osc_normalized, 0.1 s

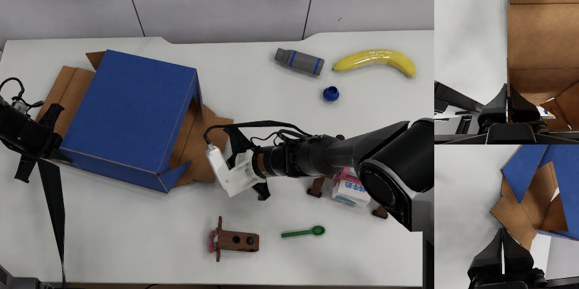R 297 7 27, 24 60 -76, 72 42 56, 0. L 301 337 68, -11 -39 -91, 96 -27 0, 2. Camera -11 -21 851, 40 5 -92, 1 -100 -5

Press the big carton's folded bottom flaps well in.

[0.002, 0.016, 0.052, 0.000, 0.000, 0.000, 1.00, 0.000, 0.000, 0.000, 0.000, 0.000, 0.000, 1.00]
